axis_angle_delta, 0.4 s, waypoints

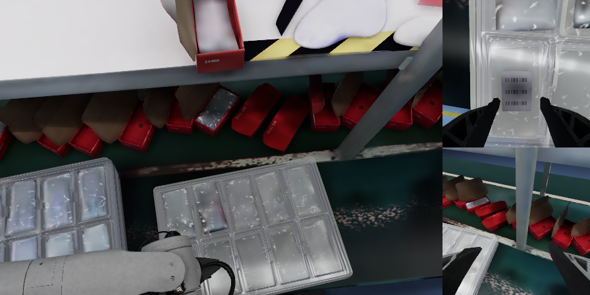R 251 -402 353, 74 33 -59, 38 -92 -3, 82. L 158 103 71, 4 0 -100, 19 -98 0, 50. Camera 109 30 877, 40 -3 -92, -9 -100 0

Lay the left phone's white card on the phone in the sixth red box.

left position: 0.0 0.1 -0.8; gripper: 4.9
